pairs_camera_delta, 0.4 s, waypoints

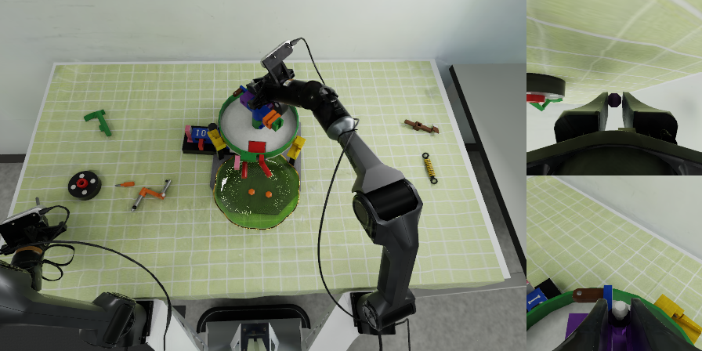R -24 -232 806, -62 -31 72, 69 -65 32, 15. L -593 121 828, -38 -47 80, -90 39 -20, 14. Camera 868, 3 -41 -91

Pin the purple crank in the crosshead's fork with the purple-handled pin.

R: position x=-2 y=+2 z=+1 rotation rx=+0.0 ry=+0.4 rz=-0.3 grip=-15 | L: position x=+59 y=-113 z=+11 rotation rx=-4.9 ry=-9.0 rz=+24.1 grip=-14
